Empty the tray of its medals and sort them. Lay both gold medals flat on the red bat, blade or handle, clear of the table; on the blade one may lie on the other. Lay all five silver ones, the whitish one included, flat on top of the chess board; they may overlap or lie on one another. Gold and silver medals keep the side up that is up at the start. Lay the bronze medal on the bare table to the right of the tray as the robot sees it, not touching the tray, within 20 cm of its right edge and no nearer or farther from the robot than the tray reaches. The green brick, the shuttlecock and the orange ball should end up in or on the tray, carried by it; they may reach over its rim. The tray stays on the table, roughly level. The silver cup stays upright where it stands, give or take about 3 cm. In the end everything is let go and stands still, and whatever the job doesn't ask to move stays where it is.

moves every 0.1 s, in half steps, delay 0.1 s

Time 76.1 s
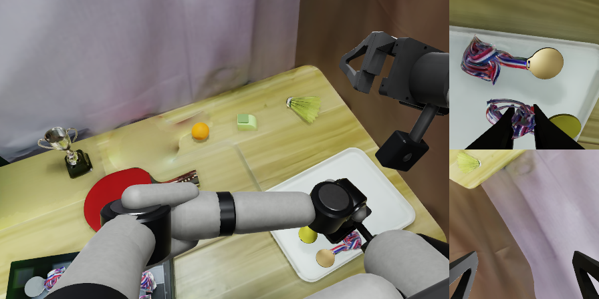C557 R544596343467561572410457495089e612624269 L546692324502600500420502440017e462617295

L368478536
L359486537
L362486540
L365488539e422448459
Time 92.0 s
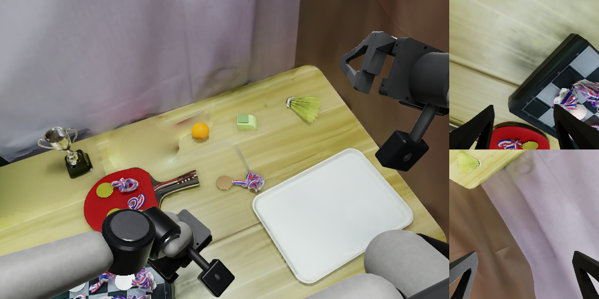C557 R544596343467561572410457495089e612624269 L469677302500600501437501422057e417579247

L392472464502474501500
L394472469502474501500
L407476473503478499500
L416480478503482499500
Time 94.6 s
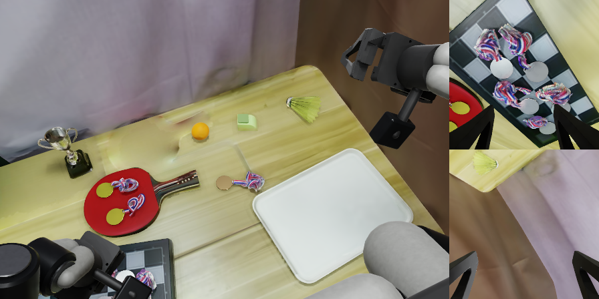C557 R552613362474568569408461504089e611629275 L442671292500600500455500411057e420568222

R514570551493500495500e492520518
R509576547494500493500e490520520
R504580543492498492500e489522521
R494588536490494492500e486522522
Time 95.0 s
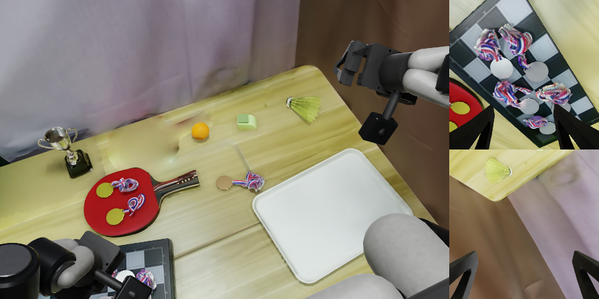C557 R554631371478574564406467506089e609633279 L442671292500600500455500411057e420568222

R485588531491492490500e486522524
R479590526494490489500e484522524
R471590518492486488500e482522523
R462592508492484488500e482520523
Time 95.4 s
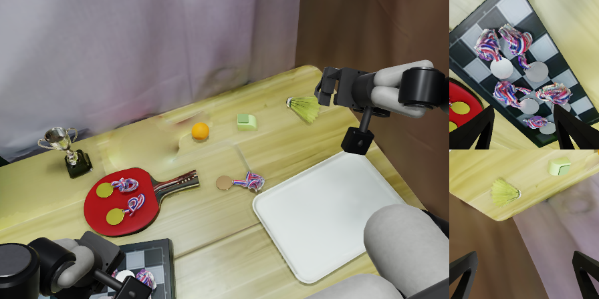C557 R549652375480581556403475500089e606637283 L442671292500600500455500411057e420568222

R458586502494482489500e480520522
R451582493492480488500e480520522
R447578487492478488500e478518521
R446570484496478488500e478516521
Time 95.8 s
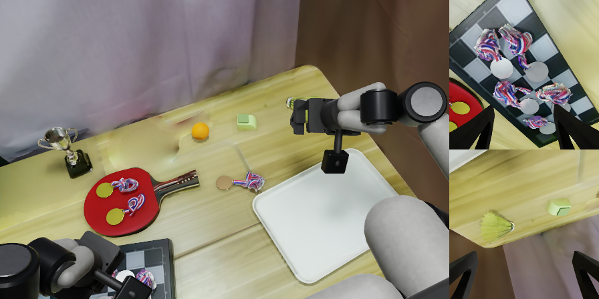C557 R539671373480586547402484487089e602641287 L442671292500600500455500411057e420568222

R445566477496476488500e480514518
R443558470496476488500e480512518
R445550471498476490500e480512518
R449544470499476491500e481510514
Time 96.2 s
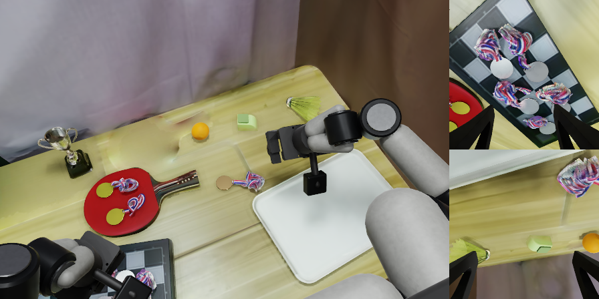C557 R528685367480589541405492471089e599644291 L442671292500600500455500411057e420568222

R454538470499478491500e481508514
R458532472501480492500e484506513
R462526476500482494500e485506511
R470520479500484494500e487504510
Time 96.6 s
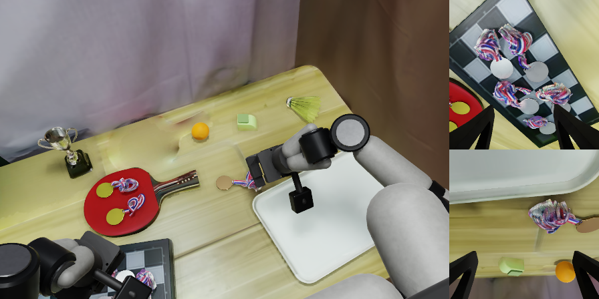C557 R519693359480591537410498457089e595645293 L442671292500600500455500411057e420568222

R475514483502488496500e490504509
R483508489502490496500e493502506
R490504494501494498500e494502504
R493498501e497502503
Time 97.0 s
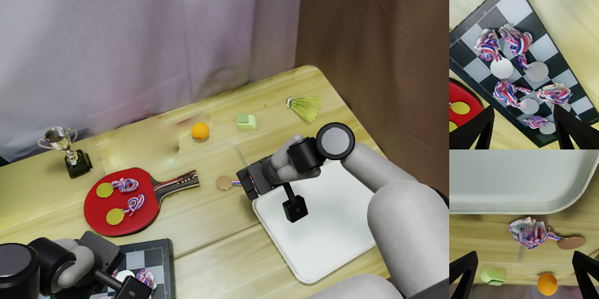C557 R516695356480591536413500451089e594646294 L442671292500600500455500411057e420568222

hold
hold
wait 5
R496512505500506500463
R493524512500514500463
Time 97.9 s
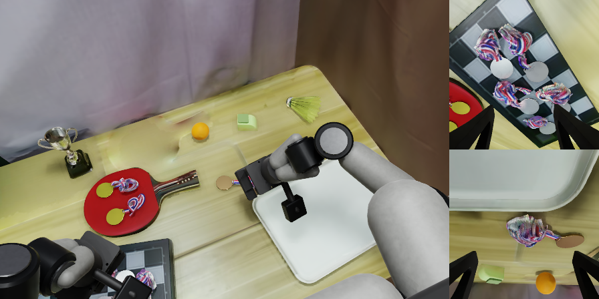C557 R515695357480591536413501451075e593647294 L442671292500600500455500411057e420568222

R491530511500518500478
R495528513500518500500
R496528509500512500500
R498532510
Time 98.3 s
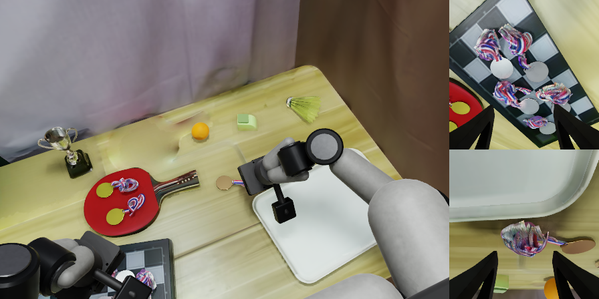C557 R514701360484591538408501461052e589650293 L442671292500600500455500411057e420568222

R498526506
R497516501
R498508499
R499508497
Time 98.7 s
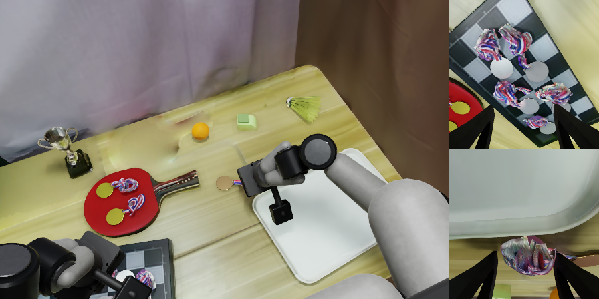C557 R513705361485591538408501461052e588651293 L442671292500600500455500411057e420568222

R500504500
hold
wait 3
R501506498
R499508497
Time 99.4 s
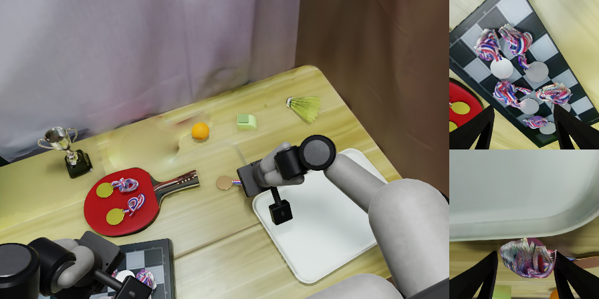C557 R513705361485591539408501462052e587651293 L442671292500600500455500411057e420568222

R499508497500500500495
R502506496498500499495
R504506495498500499491
R503506497498500499491
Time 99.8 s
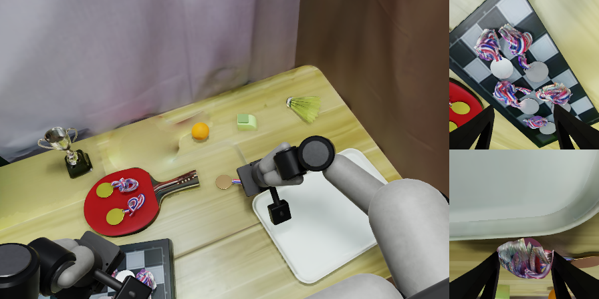C557 R513705361484591539408500461044e587652293 L442671292500600500455500411057e420568222

R505504498498500499491
R505502498498500499491
R505484493498500499491
R505466489500500500491
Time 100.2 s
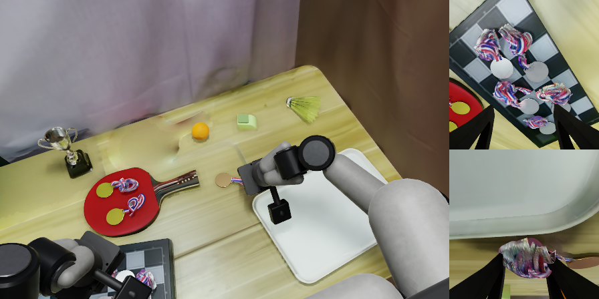C557 R513705360484591538408499462035e588651293 L442671292500600500455500411057e420568222

R504448486502500501491
R506440485502498501495
R505464489500498500495
R502488496501498498495
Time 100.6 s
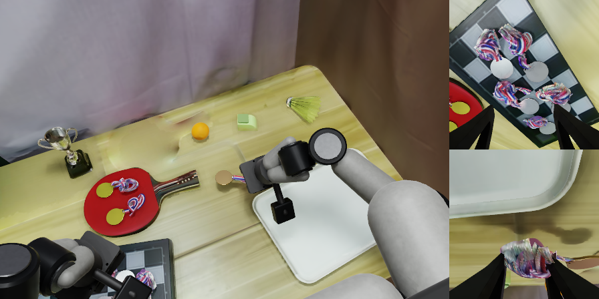C557 R514696358483591538408499462034e590650293 L442671292500600500455500411057e420568222

R500496500501500498505
R498496499
R498494499
R496494498
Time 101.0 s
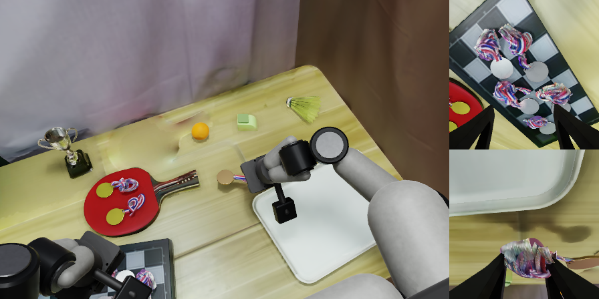C557 R514696358484591538407500462034e591649293 L442671292500600500455500411057e420568222

R498496499
hold
hold
R498496499
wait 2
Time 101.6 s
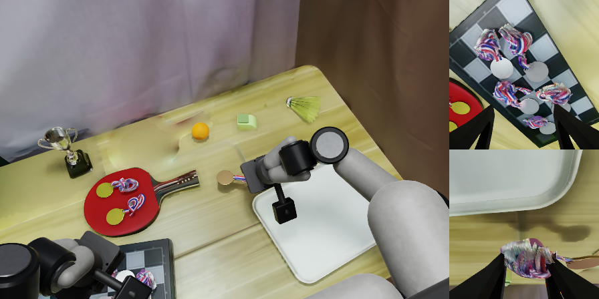C557 R514696358484591538408500462034e592649292 L442671292500600500455500411057e420568222

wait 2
R531500509502504501500
R563500515502508501500
R594504528502526496500
R603506529502540496500
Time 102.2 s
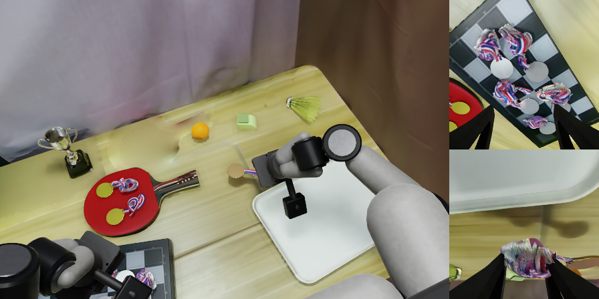C557 R525694362488590541405501470034e595648289 L442671292500600500455500411057e420568222

R614504532504552495500
R620508530504556495500
R621510517504558495500
R623508512506562496500
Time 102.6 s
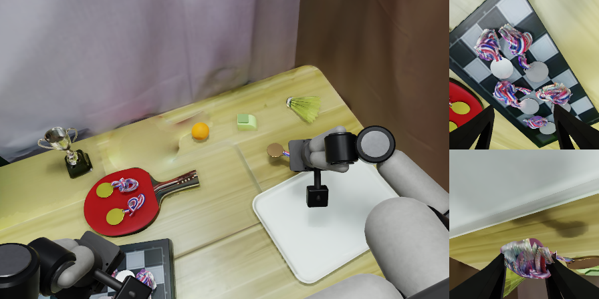C557 R550693370509588547401506509034e599648280 L442671292500600500455500411057e420568222

R620512493506564496500
R616512481505562498500
R608512469506560496500
R603510465507562494500
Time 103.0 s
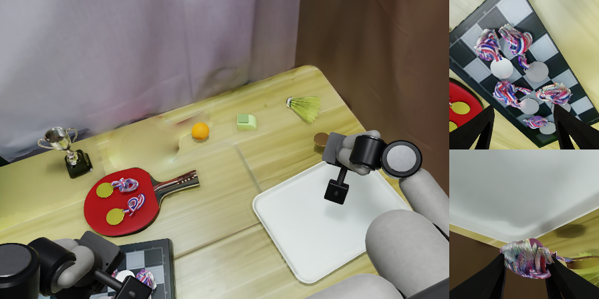C557 R574694369532585542414507551034e596653268 L442671292500600500455500411057e420568222

R584514463505548498500
R576514469503534497500
R557514478503520499500
R547514485501512498500
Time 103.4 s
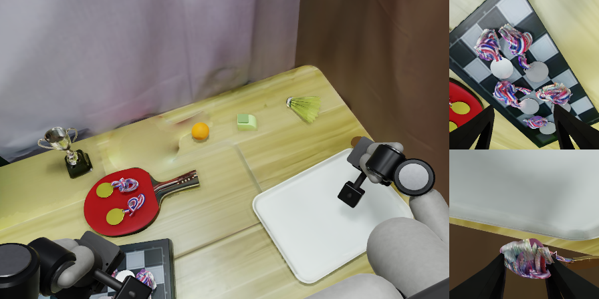C557 R588696363543583535430507571034e593656260 L442671292500600500455500411057e420568222

R529510493501506498500
R514506497e490508494
R504502500e488508497
R504502500
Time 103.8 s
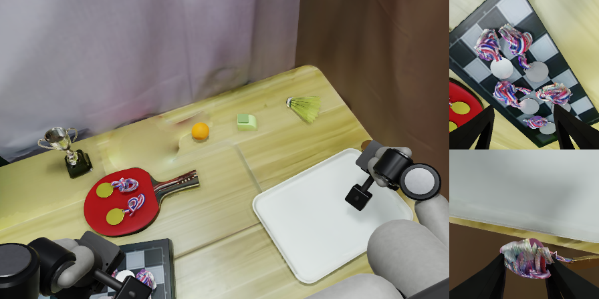C557 R591697362545583533432507573034e592657258 L442671292500600500455500411057e420568222

R504502500
R504502500
R504500502
hold
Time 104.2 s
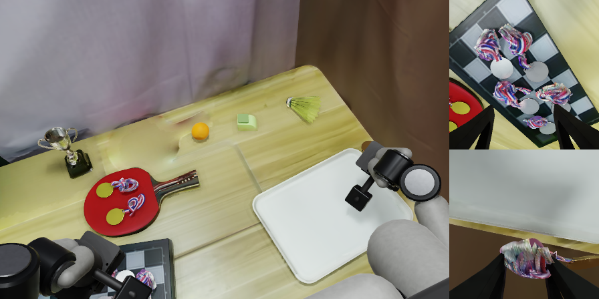C557 R591697362545583534432507573034e591657258 L442671292500600500455500411057e420568222

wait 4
R510504506
R521508513
R525512513
R531514513
